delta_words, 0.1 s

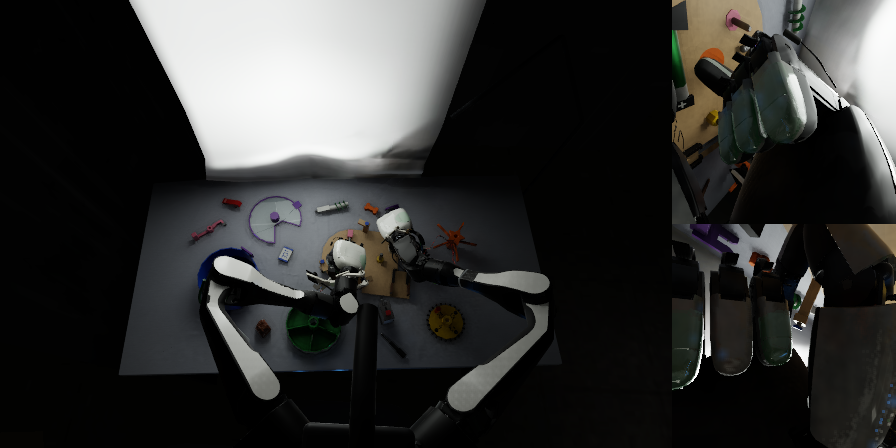R 167 1194 496, -41 91 -5, 21 4 -98, 0, tips 44 82 60, 46 61 67, 19 76 -1, 32 72 -13, 47 73 -29. L 21 1166 400, 9 99 13, 13 -14 98, 16, tips 15 -92 65, 20 -52 70, 9 -76 -4, 27 -74 -14, 44 -77 -30. Camera 1209, 0 91 42, 100 0 0

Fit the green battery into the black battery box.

R down 11 near 11 tipnear 2t500500500i500500500 L right 11 up 3 cw 6 close 10t500502499i500498499
